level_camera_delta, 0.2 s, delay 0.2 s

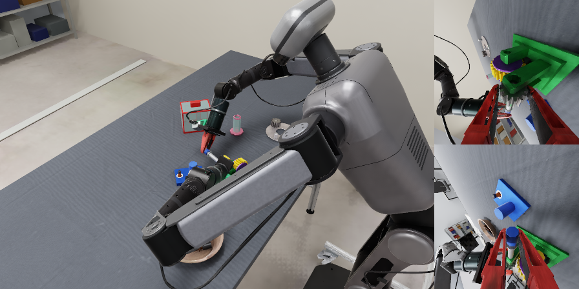R -41 812 985, -33 74 -58, 58 65 49, 19. L 34 814 875, 35 55 76, -44 81 -39, 42. Camera 906, 0 63 78, 100 0 0

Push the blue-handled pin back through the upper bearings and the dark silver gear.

R507502491498498498481 L502500501500501500458
